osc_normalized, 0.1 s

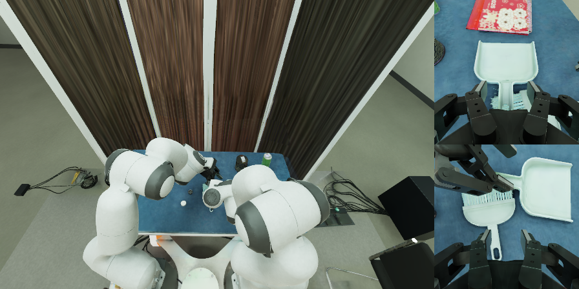R 354 -69 91, 41 -6 -91, -14 -99 0, 41. L 470 -84 79, -15 -65 -75, -97 23 0, 56. Camera -111 -57 1082, 66 -1 -75, 3 -100 3

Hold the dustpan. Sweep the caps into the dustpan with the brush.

[-0.002, 0.031, -0.025, 0.003, -0.012, 0.043, 0.03, 0.000, 0.000, 0.000, 0.000, 0.000, 0.000, -0.31]
